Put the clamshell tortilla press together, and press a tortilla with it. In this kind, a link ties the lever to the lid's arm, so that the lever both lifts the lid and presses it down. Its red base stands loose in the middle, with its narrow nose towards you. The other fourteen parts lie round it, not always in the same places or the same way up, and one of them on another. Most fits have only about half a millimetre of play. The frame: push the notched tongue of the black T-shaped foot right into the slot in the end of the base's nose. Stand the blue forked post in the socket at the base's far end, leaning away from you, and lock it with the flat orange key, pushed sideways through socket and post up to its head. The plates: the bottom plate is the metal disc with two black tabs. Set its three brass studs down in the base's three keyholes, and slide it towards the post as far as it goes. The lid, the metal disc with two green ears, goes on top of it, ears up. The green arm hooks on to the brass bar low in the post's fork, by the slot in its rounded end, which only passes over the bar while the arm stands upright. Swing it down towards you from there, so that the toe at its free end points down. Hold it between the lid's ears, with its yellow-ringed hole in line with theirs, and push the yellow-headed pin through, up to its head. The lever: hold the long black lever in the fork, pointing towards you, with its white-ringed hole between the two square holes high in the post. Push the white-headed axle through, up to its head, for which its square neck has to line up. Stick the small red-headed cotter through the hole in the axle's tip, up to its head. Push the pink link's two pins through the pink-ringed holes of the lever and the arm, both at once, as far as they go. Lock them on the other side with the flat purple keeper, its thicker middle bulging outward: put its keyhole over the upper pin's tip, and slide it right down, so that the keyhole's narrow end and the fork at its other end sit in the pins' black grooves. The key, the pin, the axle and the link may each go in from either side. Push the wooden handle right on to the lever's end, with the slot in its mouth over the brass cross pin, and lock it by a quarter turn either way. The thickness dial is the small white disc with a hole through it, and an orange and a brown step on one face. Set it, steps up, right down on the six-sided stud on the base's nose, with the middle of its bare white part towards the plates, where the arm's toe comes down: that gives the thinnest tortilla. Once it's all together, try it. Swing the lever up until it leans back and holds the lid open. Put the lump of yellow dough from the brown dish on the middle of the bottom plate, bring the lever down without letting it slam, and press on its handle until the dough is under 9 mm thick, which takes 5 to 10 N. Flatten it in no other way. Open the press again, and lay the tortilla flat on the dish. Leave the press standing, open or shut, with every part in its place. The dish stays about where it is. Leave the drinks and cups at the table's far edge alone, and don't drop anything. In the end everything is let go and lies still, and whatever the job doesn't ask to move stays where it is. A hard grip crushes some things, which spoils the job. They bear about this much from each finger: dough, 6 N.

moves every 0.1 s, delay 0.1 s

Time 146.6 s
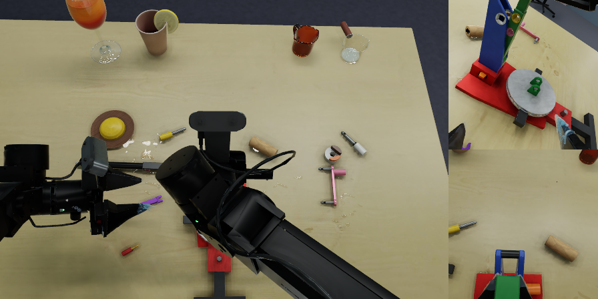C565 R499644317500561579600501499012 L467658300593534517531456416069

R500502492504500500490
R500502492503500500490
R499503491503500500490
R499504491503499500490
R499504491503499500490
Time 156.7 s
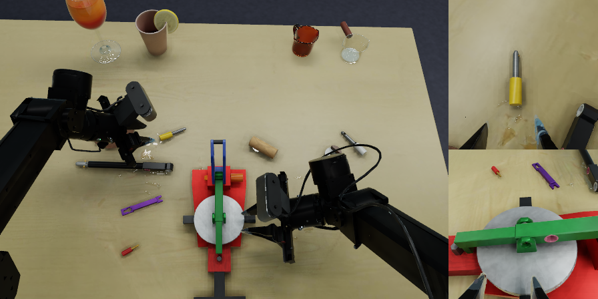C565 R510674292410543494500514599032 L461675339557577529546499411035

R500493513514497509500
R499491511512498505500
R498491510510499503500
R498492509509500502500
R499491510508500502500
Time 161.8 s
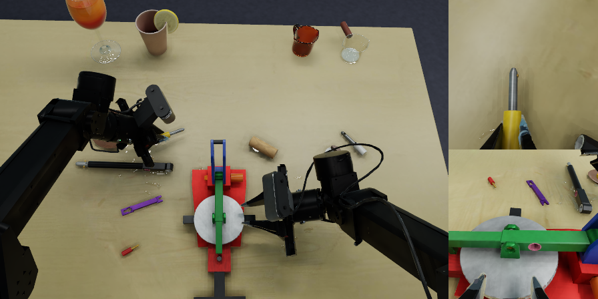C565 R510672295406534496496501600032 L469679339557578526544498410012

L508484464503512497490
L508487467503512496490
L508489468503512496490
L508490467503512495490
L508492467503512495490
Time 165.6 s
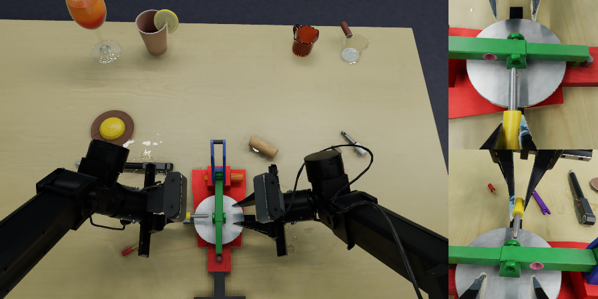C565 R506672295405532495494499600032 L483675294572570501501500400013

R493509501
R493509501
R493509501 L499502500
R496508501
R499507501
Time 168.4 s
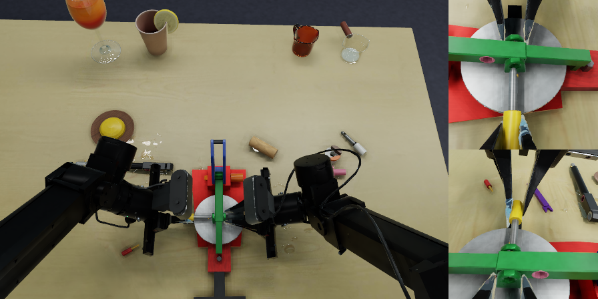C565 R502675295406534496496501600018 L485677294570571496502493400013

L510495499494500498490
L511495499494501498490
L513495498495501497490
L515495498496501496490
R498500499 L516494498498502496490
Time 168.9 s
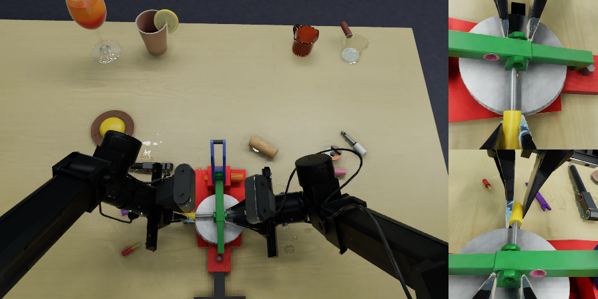C565 R503675295406534497497501600018 L485677295568572491504484401013

R498500499 L518493498503503495490
R497500498 L520493497507503495490
R497500498 L521493498511503494490
R497500498 L500500500500500500490
R496500498 L500500500500500500490
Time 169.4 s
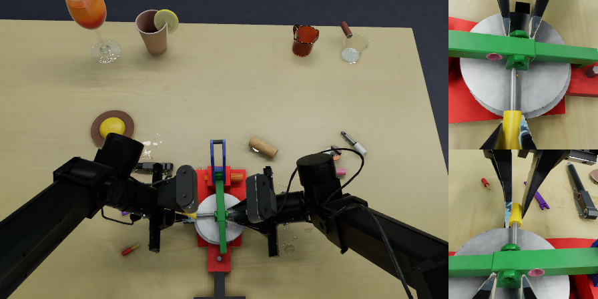C565 R503675295406534497497501600018 L486678295567574495506488401013

R496500498
R497500498 L502500499
R497500498 L502500499
R497500498 L503500499
R497500498 L500499500
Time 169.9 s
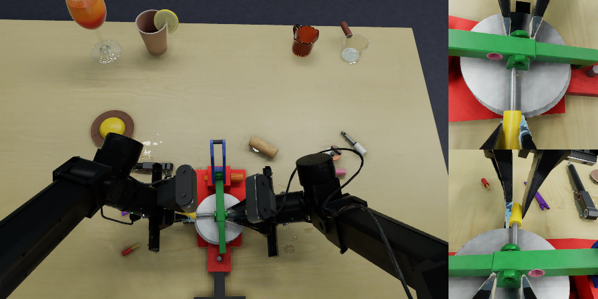C565 R503675295406534497497500600018 L485678295567574495507487401013

R497500498 L497499500
R497500498 L496498499503500499490
R499500498 L497497498507500497490
L500494497510501496490
L502492497512501495490
L502492500509501496490
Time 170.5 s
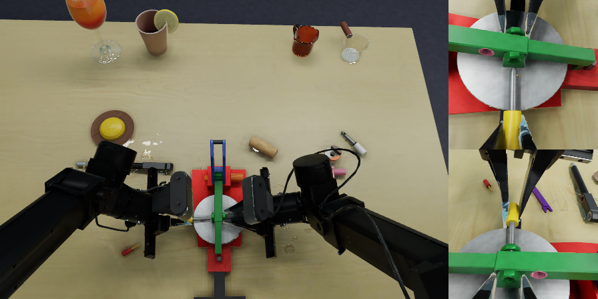C565 R502675295406534497496500600018 L484678293569573500507493400013

L503493503506501497490
L502495503503501498490
L502495501
L502495501
L502495501
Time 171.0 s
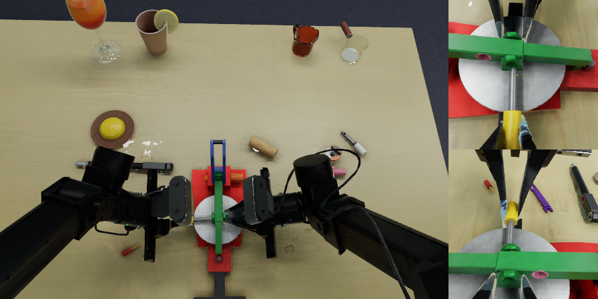C565 R502675294406534496496501600018 L484677293570571503506498400013

L501496501
L501497501
L501498500
L501498500
hold
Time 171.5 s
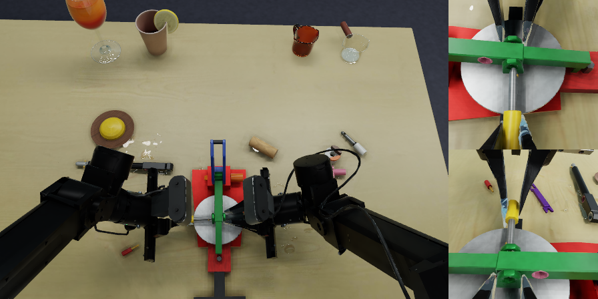C565 R502675294406534496496501600018 L485676293571571503505500400013

hold
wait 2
L500500501500501501490
L500500502500502501490
L500500502499504502490
L500502501499504502490
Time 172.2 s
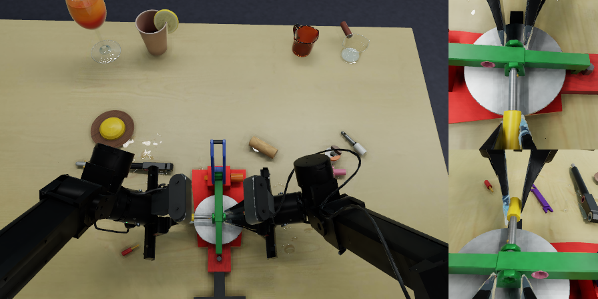C565 R502675295406534496496501600018 L485675294571571503504500400013

L502502500497503502490
L505502499495502501490
L507502499493501501490
L509502498493500500490
L508501499494500500490
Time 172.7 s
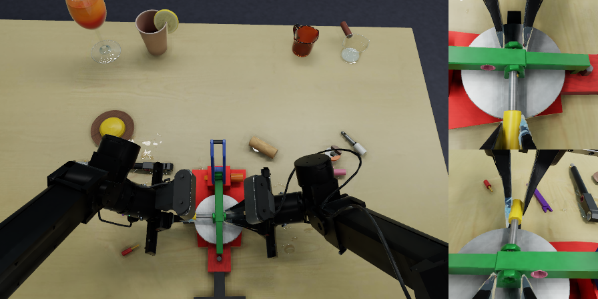C565 R502675295406534496496501600018 L486675294569572497500495400013

L508501499493500500490
L509500499493500500490
L508500499494500499490
L509500499496500499490
L510500499
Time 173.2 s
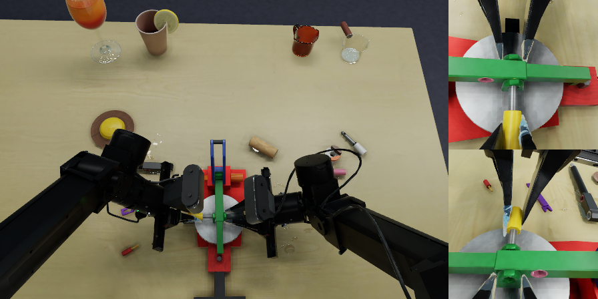C565 R502675295406534496496501600018 L489676294569572491501486401013

L507500499
L507500500503500499490
L507500500507500499490
L508500501511500499490
L508500501512501500490
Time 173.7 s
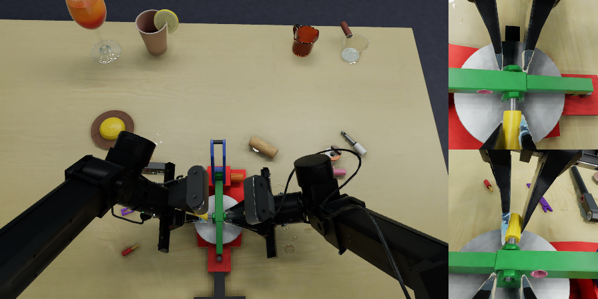C565 R502675295406534496496501600018 L491676294570571493502489401013

L510500501513501500490
L511500501514501500490
L512500500514501499490
L514500500514502499490
L513500500508502499490
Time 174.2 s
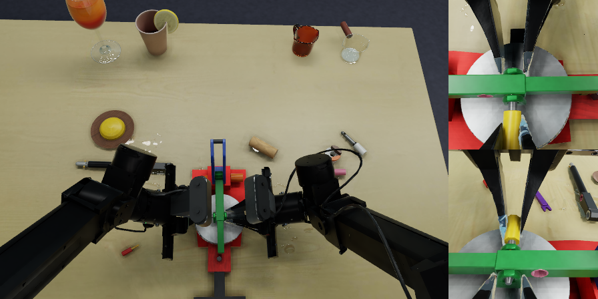C565 R503675295406534497497501600018 L493676295569572507502508400013

L510500499502501500490
L509500499495502499490
L509499498490502499490
L509499498491503498490
L509499498494503498490
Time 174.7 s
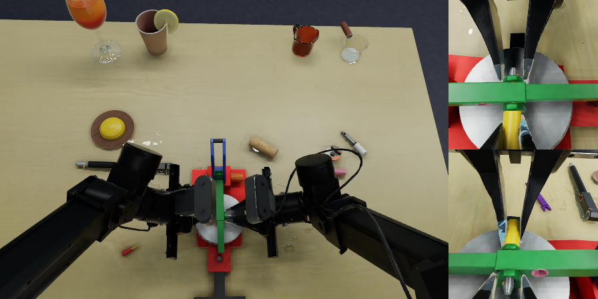C565 R503675295406534497497501600018 L494676295568573504503503400013

L509499498498503498490
L509499498500502498490
L509499498501502497490
L509499499501503497490
L509499499501503497490
L509499498501502498490
L509499498501503498490
L509499499501503498490
R500500500 L504499499501501499490
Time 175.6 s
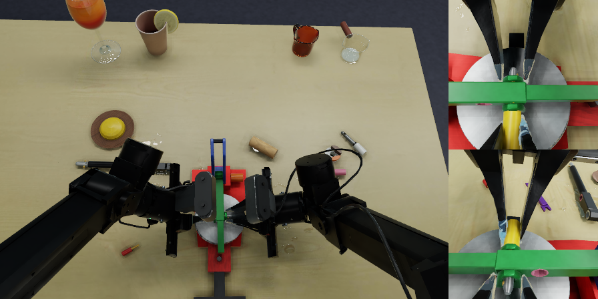C565 R503675295406534497497501600018 L494676295568573501503499400013

R501501501500501499490 L499500500501500500490
R500501500500501499516 L500500500501500500516
R500501501500501499516 L500500500501500500516
R501501501500501500514 L501500500501500500513
R504501504
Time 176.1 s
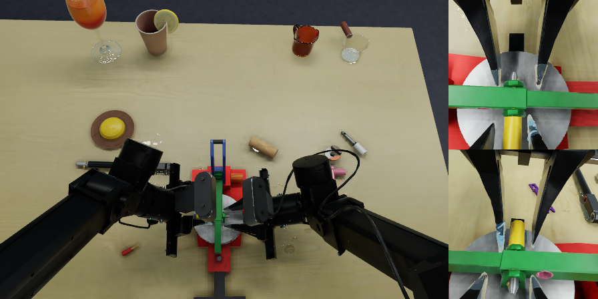C565 R502675294406534496496501600031 L494676295568573501502499400025

R504500504
R503501503
R502501502
R503500502 L498499500
R503500501 L496497501
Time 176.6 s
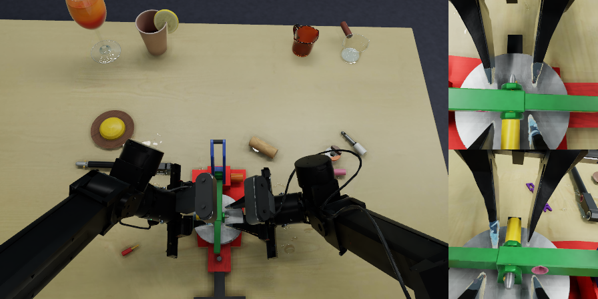C565 R502675295406534497497500600033 L494676294568573501502500400026

R509498500 L491492500
R514495500 L487488500
R521491499 L483483501
R524489498 L480482502
R526481500499498498500 L474486507500501500508
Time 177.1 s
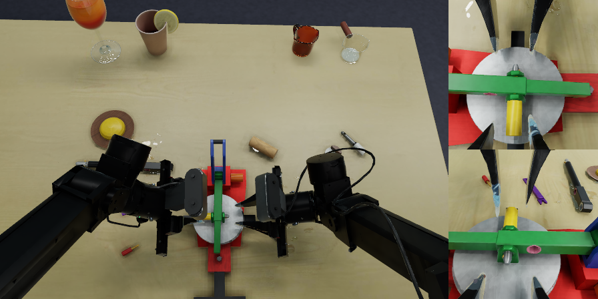C565 R509674296406535498499501600033 L489671295568573502503500400026

R527476502499498496500 L470490512499502501508
R518482499499498497500 L479495509499502501505
R516481499497498496537 L479502509
R517476503496497494537 L476505512
R521471506496497493525 L470504518499502501500
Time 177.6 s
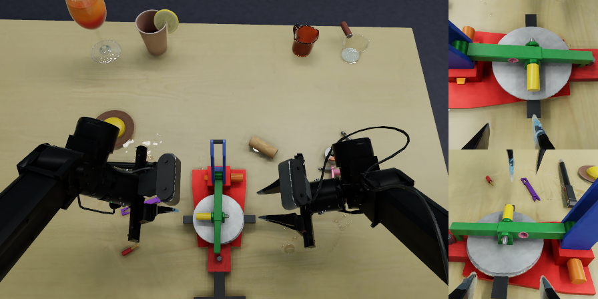C565 R518664298408540496497502600054 L478667300568574502502501400032

R523473504495497492506 L469505518
R522475502493496492500 L471505516499503500500
R522474502493495492500 L470506516
R514485498494496495500 L481504509
R507497494495498497500 L481505509
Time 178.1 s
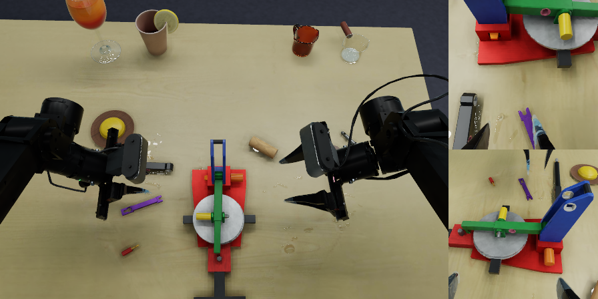C565 R528649304413548491493507600069 L463668309567574502501501400032

R502503495497499498500 L477506514498502500500
R500502498 L470508517497502500500
R500502498 L468510517497502499500
R500502498 L472510515498503499500
L477510513498502498500
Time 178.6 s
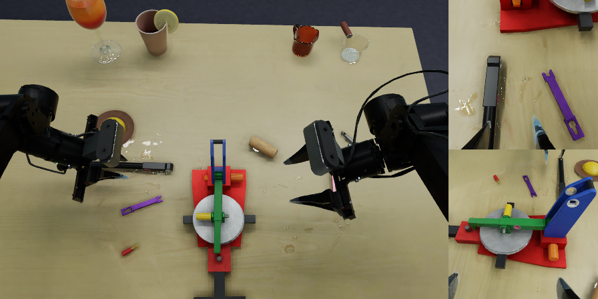C565 R529649303414550489493509599069 L451671318567574500499501400032

L485507507498502498500
L489507505498502497500
L491507505498502497500
L490508505498501497500
L491507503497501498500
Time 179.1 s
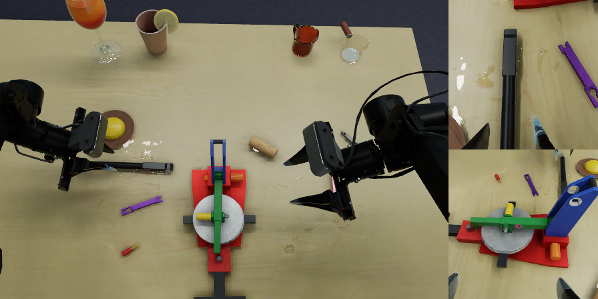C565 R529649303414550488492510599069 L444674323569572499496502400032

L494505502498501498500
L496505501498500498500
L496505501498500498500
L495505502498500497500
L494505501498500497500
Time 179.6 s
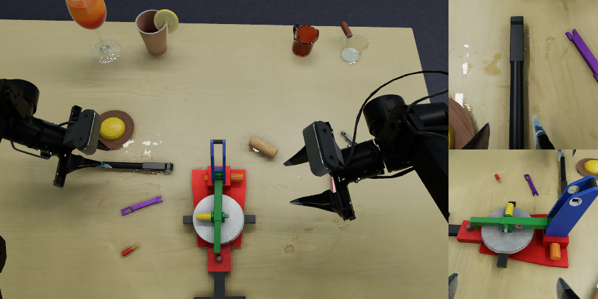C565 R529649303414550488492510599069 L441676326570572499496502400032

L496503499497500498500
L499501498
L501501496
L501502496
L501502497
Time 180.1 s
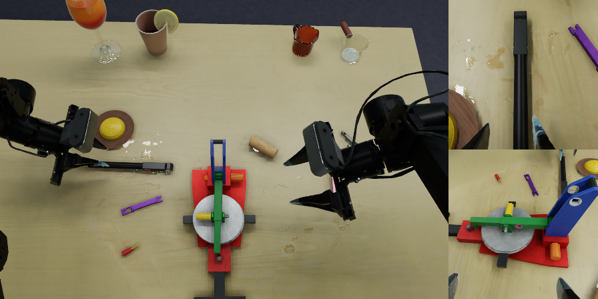C565 R529649303414550488492510599069 L439677326571571498496502400032

L501502497
L501501498
hold
hold
hold
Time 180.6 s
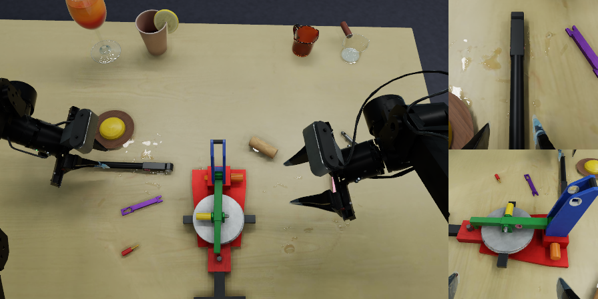C565 R529649303414550488492510599069 L440677326571570497496500400033

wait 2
L506507499
L511512498
L513513499
L512506502
L506501503
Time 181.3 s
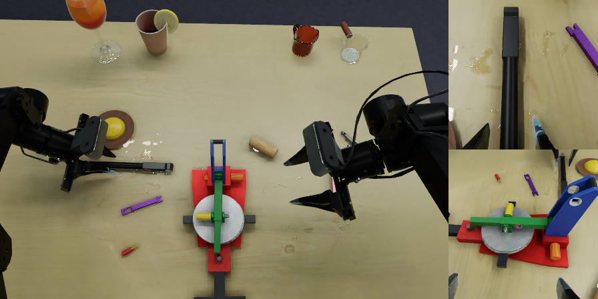C565 R529649303414550488492510599069 L443682324572570495495498400033

L503500502
L504501501
L506501501
L506501502
L506501502
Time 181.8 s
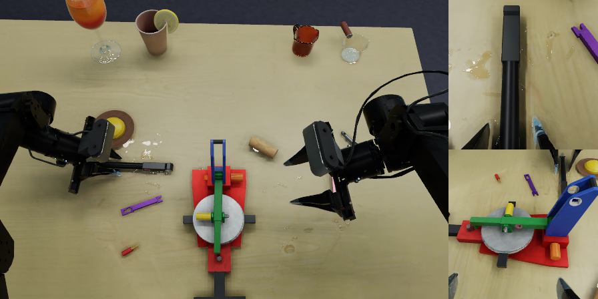C565 R529649303414550488492510599069 L446685324571570496495499400033

L506501501
L503500501
hold
hold
hold
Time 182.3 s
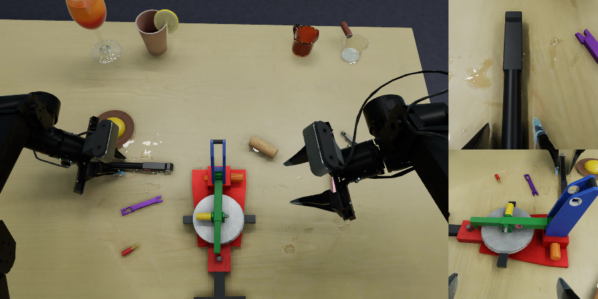C565 R529649303414550488492510599069 L448685325572569497496499400033

hold
L499500501500500502467
L498500500500500502467
L498500500500500501480
L499501500500500501487
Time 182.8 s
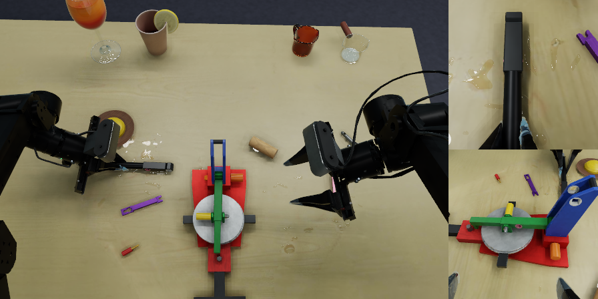C565 R529649303414550488492510599069 L448685325572570497496500400014

L499500500500500501487
L499501500500500501487
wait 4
R507503503499502498500 L499496500
R513506506498504495500 L499490500
R524511511496509491464 L500481497
R531514515495512487464 L503473495499499500490
R523510511497509491477 L505477497
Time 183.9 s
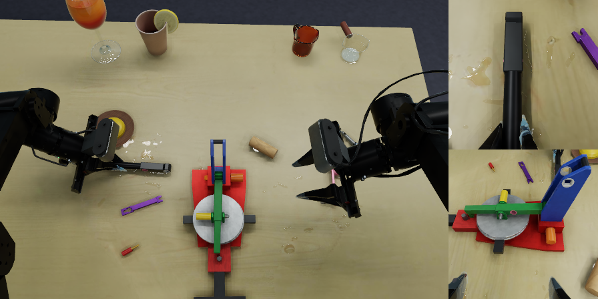C565 R534652305418556492499512599049 L447682324569572496496499400014

R523510512497510491495 L509478492498498502490
R527513514497512489500 L513478484495498506490
R523511511497510491500 L512480487496498505490
R524511512497512491500 L515480483496496507490
R526512513497514490500 L515482476494494511490
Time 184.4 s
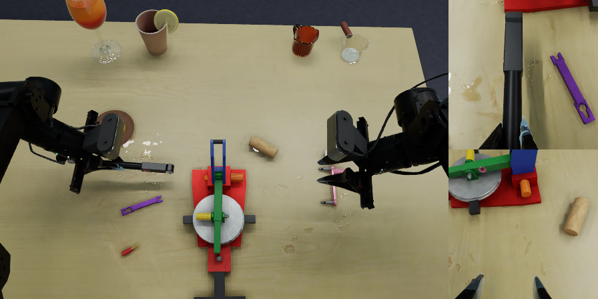C565 R545657311427568502516515598035 L450673319562579494498494400014

R522510511498511492500 L512484482496495509490
R525509512498513491500 L516482482498493509490
R528510514498515491500 L515484477497491512490
R522508511499512492500 L512485484499493509490
R525508512499513492500 L517483484501492508490
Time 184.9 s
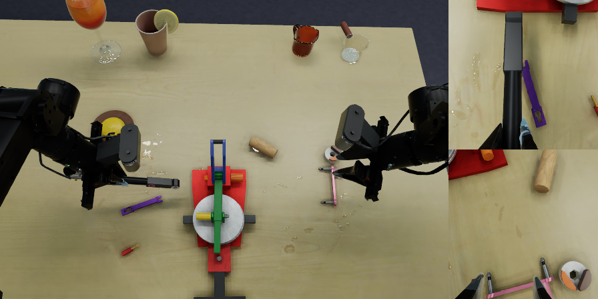C565 R556662317438578512537514592035 L455666309544590494509489401014

R527510513499516491500 L515485480501488511490
R533512516499519490500 L519481475503486513490
R536513517499521490500 L523480476504485511490
R535511518500521490500 L520484478506483510490
R534513517500521490500 L519487480507482510490
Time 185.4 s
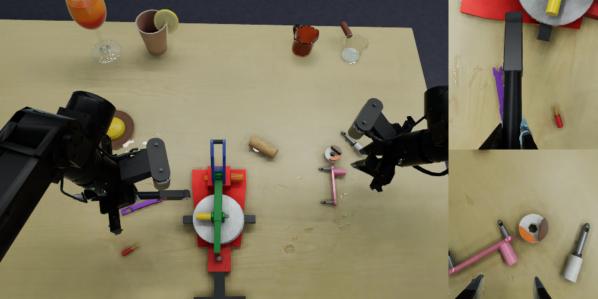C565 R569668323455586524560509580035 L463658298524597503527497404014

R534513517501522491500 L519488483509482508490
R534514517501522492500 L520490485511481506490
R523508512501515495500 L519492487513481504490
R511503507501507497500 L519493489514481502490
R503501503 L519495492514482500490
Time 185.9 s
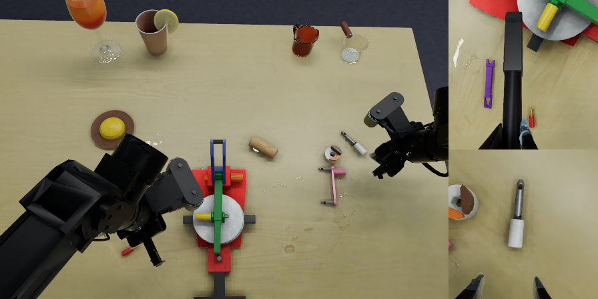C565 R581673329473590534579501561035 L471653288506597523549517415014

R501500502 L519496494515482499490
R501500502 L519498495515482496490
R502500502 L519498496516482495490
R501500502 L519500498516483493490
L519501500517483492490
